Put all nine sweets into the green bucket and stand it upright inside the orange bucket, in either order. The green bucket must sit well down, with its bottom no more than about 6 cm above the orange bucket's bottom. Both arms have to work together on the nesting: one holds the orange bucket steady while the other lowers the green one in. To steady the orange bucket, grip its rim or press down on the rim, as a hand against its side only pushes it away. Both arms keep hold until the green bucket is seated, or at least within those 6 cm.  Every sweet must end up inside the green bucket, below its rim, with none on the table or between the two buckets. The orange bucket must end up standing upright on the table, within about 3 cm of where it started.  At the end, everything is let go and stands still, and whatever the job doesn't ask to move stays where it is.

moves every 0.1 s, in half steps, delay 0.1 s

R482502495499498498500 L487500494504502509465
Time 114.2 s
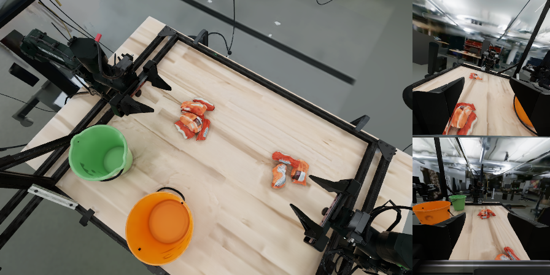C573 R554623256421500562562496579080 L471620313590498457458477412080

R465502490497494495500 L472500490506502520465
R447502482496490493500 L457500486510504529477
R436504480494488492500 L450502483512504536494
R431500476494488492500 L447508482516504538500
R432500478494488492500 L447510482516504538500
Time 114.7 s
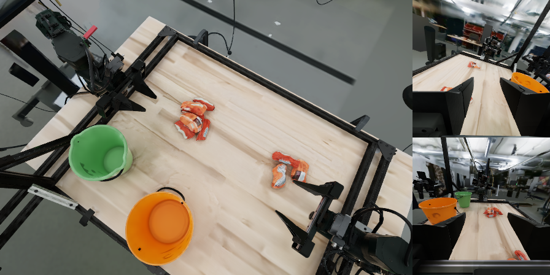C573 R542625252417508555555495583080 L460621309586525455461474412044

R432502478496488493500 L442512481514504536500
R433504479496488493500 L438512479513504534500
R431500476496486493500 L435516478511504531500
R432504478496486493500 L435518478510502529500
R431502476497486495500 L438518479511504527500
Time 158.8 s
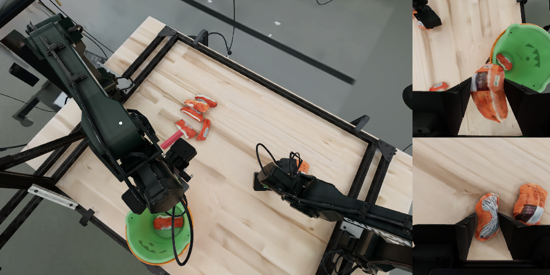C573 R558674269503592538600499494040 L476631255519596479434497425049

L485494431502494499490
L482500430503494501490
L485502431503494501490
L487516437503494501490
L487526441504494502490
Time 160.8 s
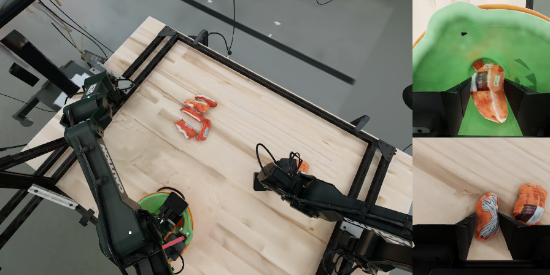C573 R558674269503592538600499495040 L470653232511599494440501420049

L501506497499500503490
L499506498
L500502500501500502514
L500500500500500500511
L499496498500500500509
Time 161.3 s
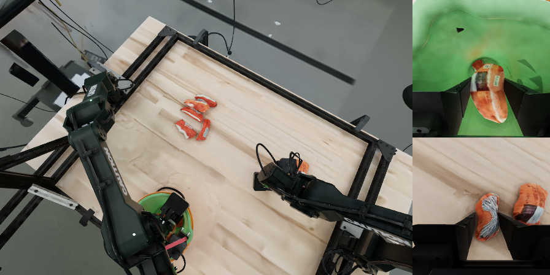C573 R558674269503592538600499495040 L470655232509599495440501420059

hold
L501496497
hold
hold
hold
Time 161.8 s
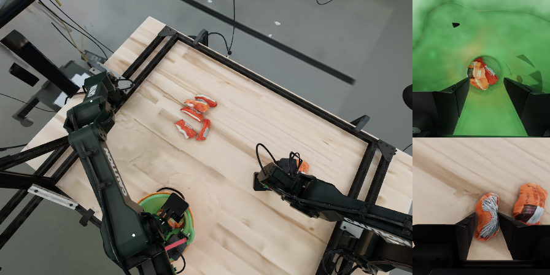C573 R558674269503592538600499494040 L470655231509599494440501420059

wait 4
R497470499499494498490 L500470500495500496500
R494438499499486498490 L500438500492500491500
R468414488497478499490 L502406513488500486500
R447410478496476501490 L505392526489500483500
R438424476497478502490 L504424538491502487500
R442444478498482501490 L504456543494502492500
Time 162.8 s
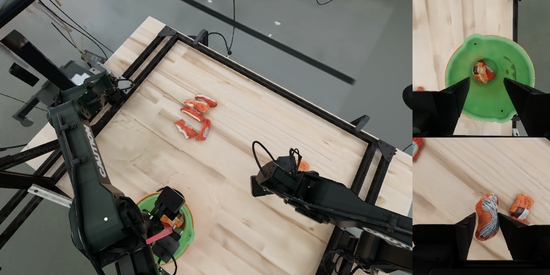C573 R549655266497593535599499511040 L471634235519597486439501420059

R445456479500484500490 L508476545497500495500
R464472486500490500490 L504482528
R464472486498488501490 L506490530
R456464484498486501490 L506498537499502498500
R444454477498482501490 L507500546
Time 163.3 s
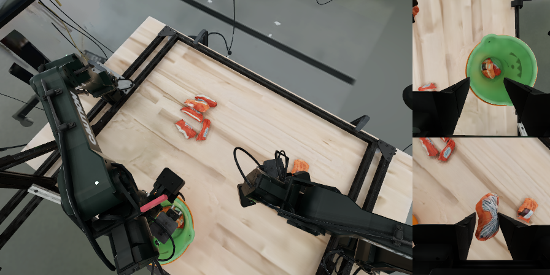C573 R537646262492594534597500523040 L473631244522596485439501421059

R464470486500488500490 L503496529
R462472487500486500490 L504500538498502497500
R452466482500480500490 L508504555
R461472485500484500490 L507504543
R461478485500484500490 L507506543499502498500
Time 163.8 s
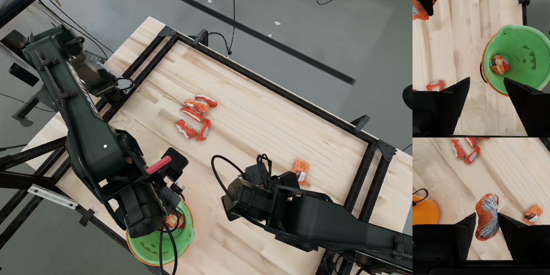C573 R526638258486594532593501537040 L475631256523596484438501421059

R452476482500478500490 L506512556496504498500
R438470476499474503490 L512518569
R436474476501472504490 L511520567498502497500
R437478477502474503490 L510526565
R436480476504474502490 L508530567498502497500
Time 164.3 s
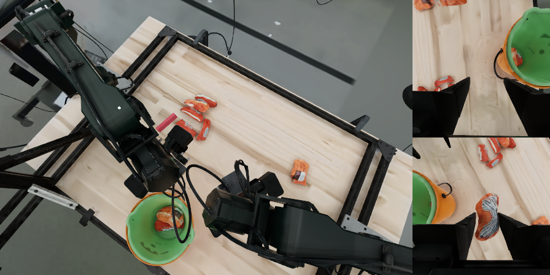C573 R512632253478593529583502555040 L477635271525595481437501423059

R434486477504474502490 L509532564
R433490475502474503490 L509534561498502497500
R432494473502474503490 L510540558498504497500
R433496475505474504490 L507542558
R434498477505474504490 L509544557498502497500
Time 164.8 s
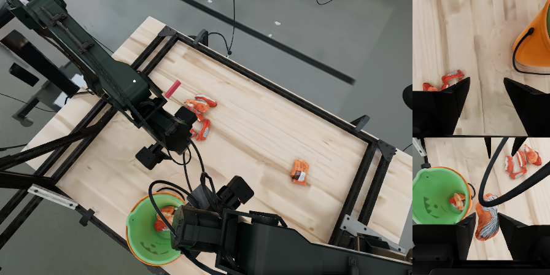C573 R495630247470592525569503573040 L479644287526594478435500424059

R433498475505474504490 L508546555499502496500
R433500475505474504490 L508546552498502497500
R432498473508474504490 L508546552498502497500
R433506475508476504490 L509544549
R436512476505478504490 L507542546498504497500
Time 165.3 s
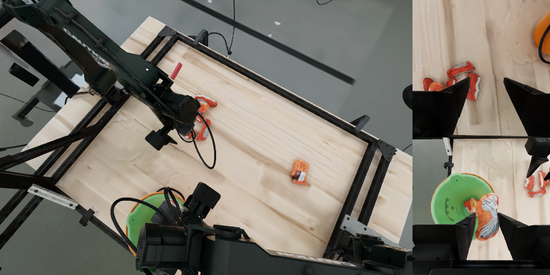C573 R478631240461590521550501587040 L481656300528593477434501425059

R443530480503482501490 L506532537
R450542483502486499490 L506526530
R472530490501492497490 L506512516499502498500
R484530494498496494490 L501510512
R489534498497498492490 L499512510499502498500
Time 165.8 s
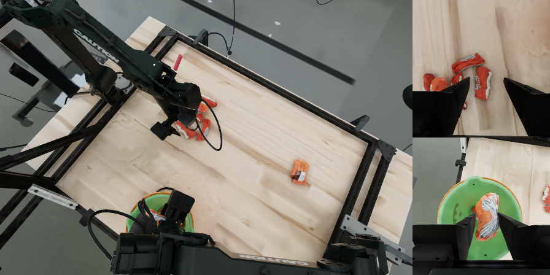C573 R468638237460590518541500591040 L482661307528593475433500426059

R491536497498498494490 L501512512
R495532496498500494490 L501508509
R498526497497500495490 L502506506
R499522498497500495490 L500506507
R500514500 L501504504
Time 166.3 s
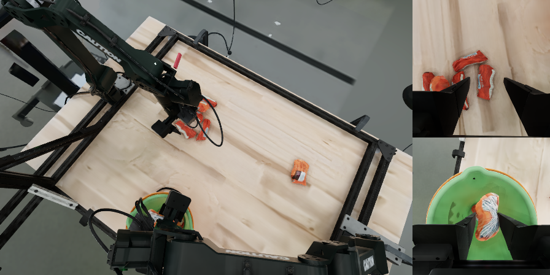C573 R468646236465592516540499592040 L482663309529592474433500426059

R500512500499500496490
R500512500
R500512500498500497490
R500510500
R500510500498500497490
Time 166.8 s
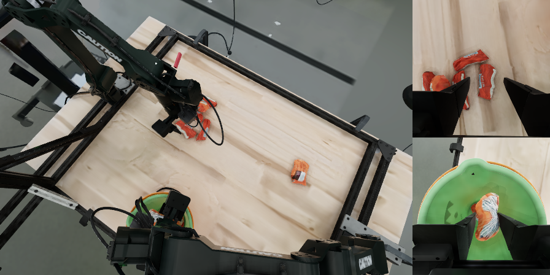C573 R468648236468594515540499592040 L482663309529592474433500426059

R500512500
R499510498499500496490
R500508500501500497514
R500502500499500498511
R502502499499500498509
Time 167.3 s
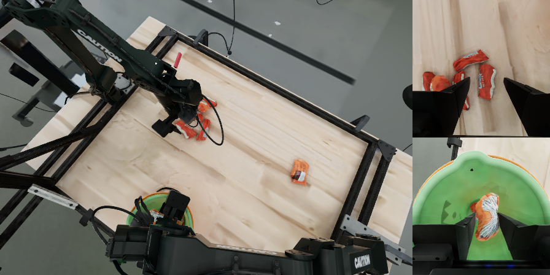C573 R468650236470594514540499592049 L482663309529592474433500426059

hold
hold
hold
hold
hold
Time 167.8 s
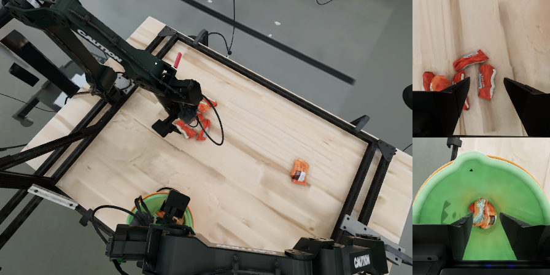C573 R468650236470594514540499592049 L482663309529592474433500426059

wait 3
R501470502503500508500 L494512499501508497505
R503440501506498513500 L489526502501514497505
R514428503506496513524 L491530501500512500500
R526428509508494512524 L497528502
R531442511506494508515 L500524500500504500500
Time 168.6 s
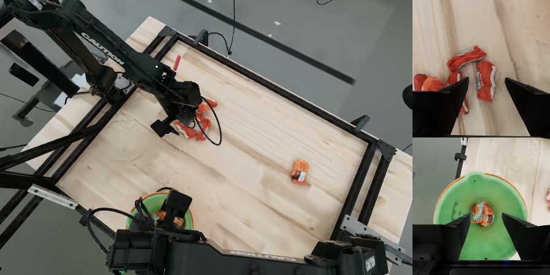C573 R470638237462591516538499593071 L481668309528592472428501431064

R544458516505490504500 L498522501
R558470519504484499500 L500520500
R565486522504478495500 L499518498
R565496522504476492500 L500516500
R565504519503474491500 L502508499500500500460
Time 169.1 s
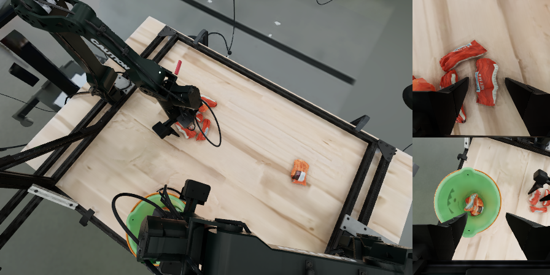C573 R484631242461591514524496597073 L481673309527592472427501432064

R565504519502474492500 L500504500500498500460
R564506520502474492500 L500500500500498500460
R565510522503474493500 L500500500500500500465
R565512522503472493500 L501500502500500500465
R567514521502474492500 L500500500502500499465
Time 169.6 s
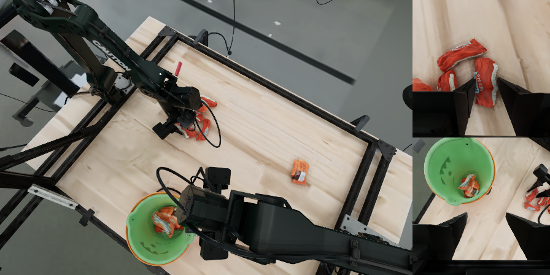C573 R500632247465593506501494600073 L480674309527592472427501432036

R565516522503474493500
R564518520501474494500
R563522518500472493500
R562520521501472494500
R564522520499474496500
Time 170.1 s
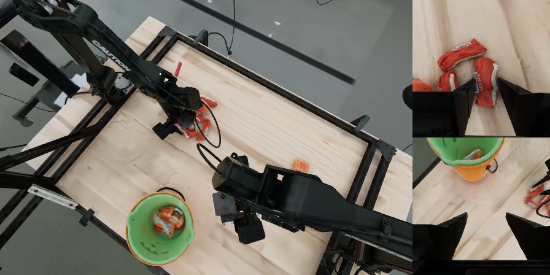C573 R516636252470595498477495597073 L481674309528592472427501432036

R564524520499474496500
R561526519499472496500
R561526519499472496500
R561530519499474496500
R561530519501474497500
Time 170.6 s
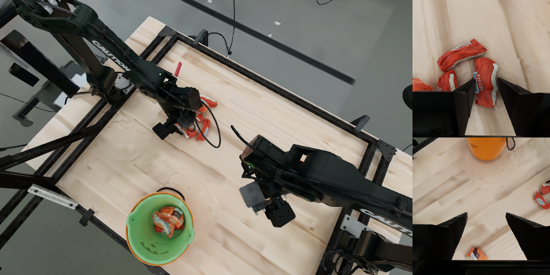C573 R532642257474596489455498589073 L481674309528592472427501432036

R561530519499472498500
R561530519499472498500
R563528518498474497500
R561528519497474499500
R561530519497472499500
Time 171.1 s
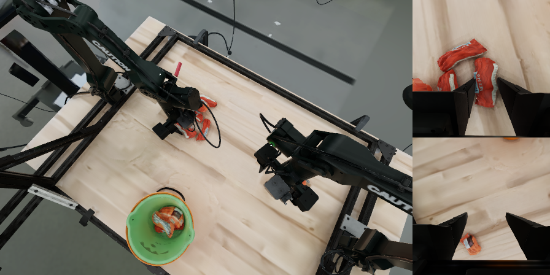C573 R547649262479596481435501576073 L481674309528592472427501432036

R560530518497472499500
R560530518497472499500
R563530518497472499500
R563530518496474501500
R560528518496474501500
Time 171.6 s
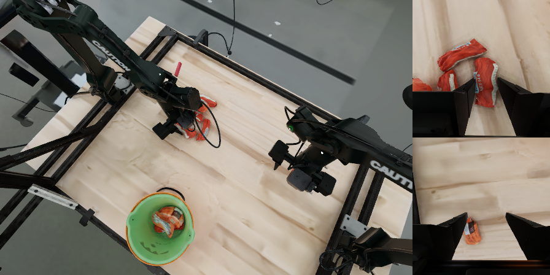C573 R561656267483595473419502559073 L481674309528592472427501432036

R535518510496484501500
R530516509497484499500
R533516509498484501500
R533514509498486501500
R524510508497486502500
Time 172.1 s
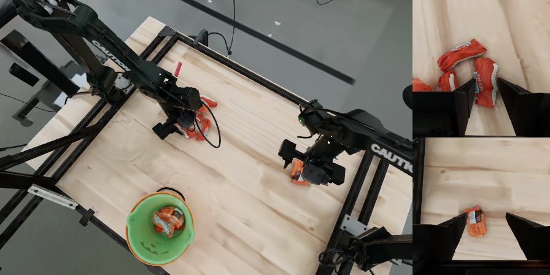C573 R570660269485594468411502546073 L481674309528592472427501432036

R522510507496488501500
R519508507498488501500
R515508504498490501500
R514506503498492501500
R511506502498492501500
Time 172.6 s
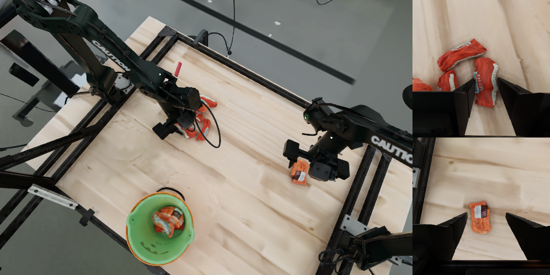C573 R575662270487593464407502538073 L481674309528592472427501432036

R509504503500494500500
R508502504500494500500
R508504502498494501500
R509504503498494501500
R506504501
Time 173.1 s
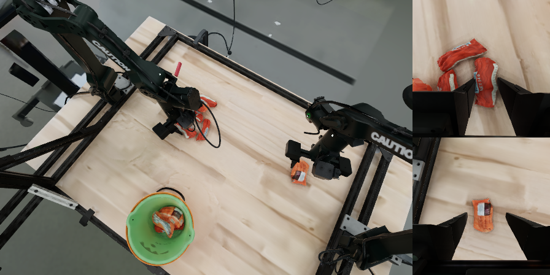C573 R577663271488592463406501533073 L481674309528592472427501432036

hold
hold
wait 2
R503512498500496500500 L500470500501500502490
R507526496500492500500 L499440496499498503490
R505530497500492500500 L498428482501496502490
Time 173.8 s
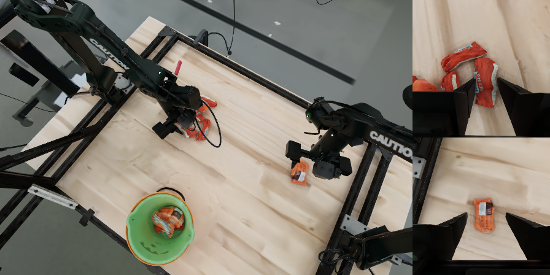C573 R578666271489592462405501530073 L480668309526593473427501432036

R503526498 L496432469502496503490
R502522499 L496434464
R500514500 L497460478
R500512500 L497464471501498502490
R499512498 L496456457
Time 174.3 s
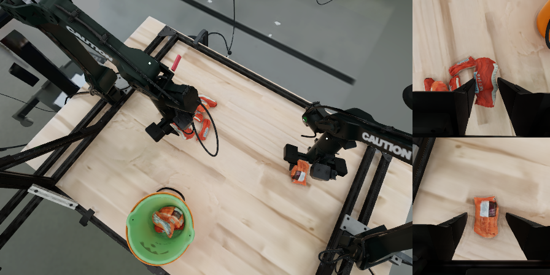C573 R578670271490592462404501528073 L480655302525593474428501430036

R502514499 L493446447501496502490
R500508500 L495468467
R500506500 L495468467501496502490
R499508498 L496460457502496503490
R500510500 L494448444
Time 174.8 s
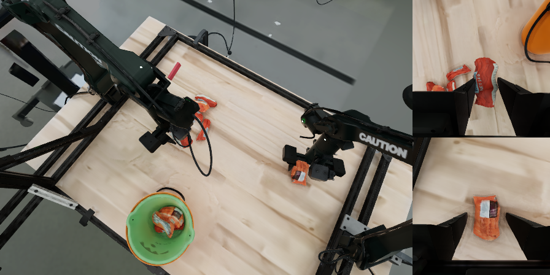C573 R578673270490592462404501528073 L478645291525594477430501428036

R500506500 L497468466
R500502500500500500460 L496472464502498503490
R502500499500500500460 L494468451502496506490
R502500499499500498460 L496468457
R500500500500500500460 L494474458501496502490
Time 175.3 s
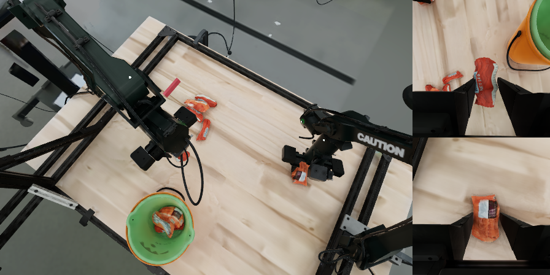C573 R578674270490592462404501528048 L477636280523595478432499427036

R500500500500500500460 L494476451504496502490
R502502499500500500460 L491474436502496503490
L493478435503496505490
L493482435503494505490
L493484435503494505490
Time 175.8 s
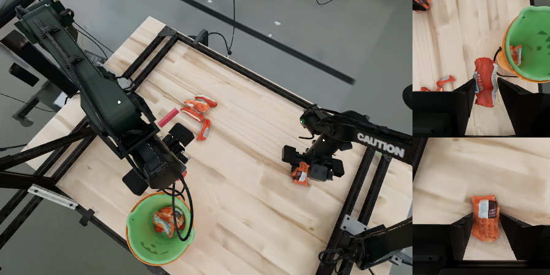C573 R578674270490592462404501528048 L475631265521596482435500424036

L493490435502494503490
L491496432502496503490
L492500433503496505490
L493502432503494505490
L494512437503494505490
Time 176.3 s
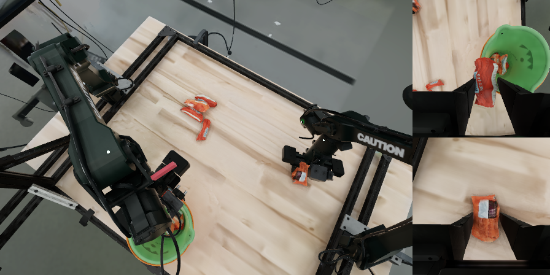C573 R578674270490592462404501528048 L473631249518597486438500422036

L492522438503496505490
L494538448506498506490
L494546458506498506490
L496532476
L499530488503500505490
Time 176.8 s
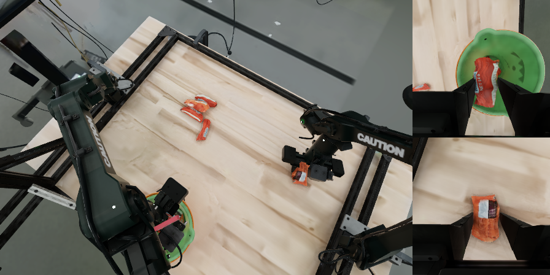C573 R578674270490592462404501528048 L472639237514599491440501420036

L500532493504500507490
L500532493504500507490
L499528496504500507490
L499522498503500505490
L500520500503500505490
